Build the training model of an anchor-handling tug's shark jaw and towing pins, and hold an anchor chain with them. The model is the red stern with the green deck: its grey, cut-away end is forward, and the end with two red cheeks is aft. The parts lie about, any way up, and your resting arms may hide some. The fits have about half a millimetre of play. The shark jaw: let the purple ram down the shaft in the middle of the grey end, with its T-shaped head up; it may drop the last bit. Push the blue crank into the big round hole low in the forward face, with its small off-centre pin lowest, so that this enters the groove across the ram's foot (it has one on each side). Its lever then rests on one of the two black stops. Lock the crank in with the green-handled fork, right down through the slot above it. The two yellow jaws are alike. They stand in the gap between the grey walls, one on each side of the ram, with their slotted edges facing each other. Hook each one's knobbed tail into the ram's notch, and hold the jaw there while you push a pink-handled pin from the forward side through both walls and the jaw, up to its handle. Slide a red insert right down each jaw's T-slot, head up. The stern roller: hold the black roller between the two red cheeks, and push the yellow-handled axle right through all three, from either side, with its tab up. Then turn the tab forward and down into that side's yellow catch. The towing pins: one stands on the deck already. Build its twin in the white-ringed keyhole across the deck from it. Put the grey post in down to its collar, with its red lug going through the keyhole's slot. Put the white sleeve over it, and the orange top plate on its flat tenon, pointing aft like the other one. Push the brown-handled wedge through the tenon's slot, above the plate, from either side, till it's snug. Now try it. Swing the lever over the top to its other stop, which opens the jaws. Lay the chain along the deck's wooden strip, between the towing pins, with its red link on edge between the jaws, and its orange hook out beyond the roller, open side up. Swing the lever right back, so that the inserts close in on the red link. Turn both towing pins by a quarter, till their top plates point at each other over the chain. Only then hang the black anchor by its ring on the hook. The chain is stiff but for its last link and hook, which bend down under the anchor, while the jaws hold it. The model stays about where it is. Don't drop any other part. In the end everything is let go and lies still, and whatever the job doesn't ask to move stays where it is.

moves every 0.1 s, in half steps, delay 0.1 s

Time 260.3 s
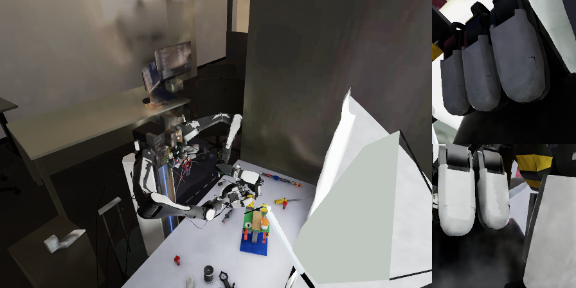C532 R539716475595517476476499403014 L547739496507561421594469484014

R502512498
R502512498
R502508498
R502504498
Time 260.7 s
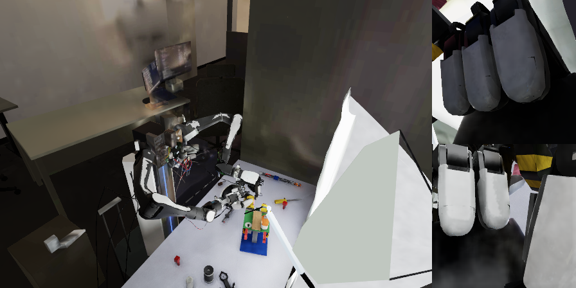C532 R539718475595517476476499403014 L547739496507561421594469484014

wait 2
R502492500
R502482500
R500488498
R500496498
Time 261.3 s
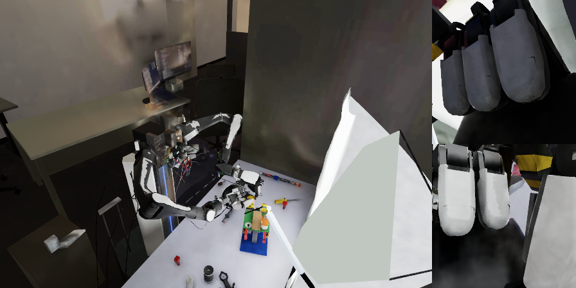C532 R540717475595518476475499403014 L547739496507561421594469484014

R500506498
R500508500
R500510500
R500510500
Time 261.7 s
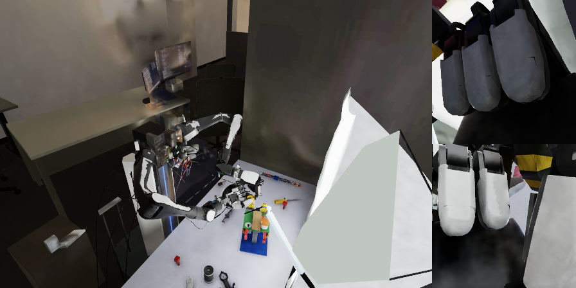C532 R540717475595517476475499403014 L547739496507561421594469484014

R500506498
hold
hold
hold
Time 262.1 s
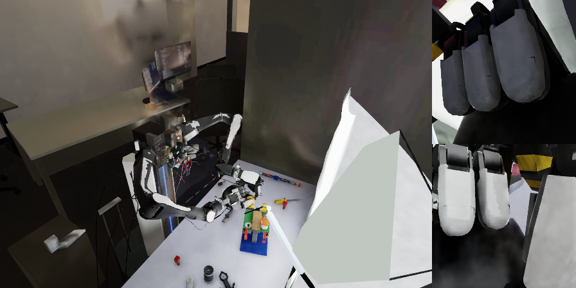C532 R540718475595517476475499403014 L547739496507561421594469484014

hold
R502504500
R502508500
R500510502
R500510500498498500490
R500510500
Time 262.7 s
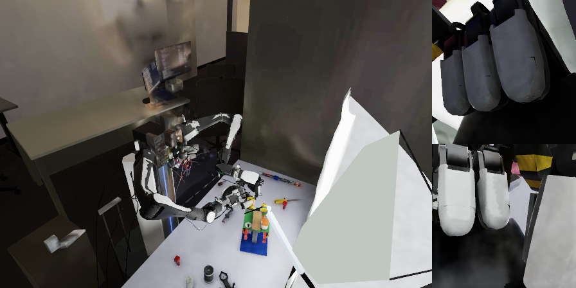C532 R540719475595517476476499403014 L547739496507561421594469484014

R500510500
R500510500
R500512500
R500506500
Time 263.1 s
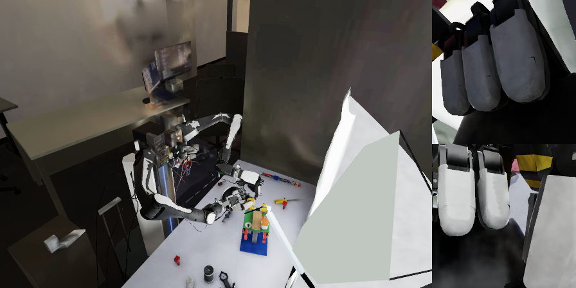C532 R540721475596517476476499403014 L547739496507561421594469484014

hold
hold
hold
R500508500
R500518500
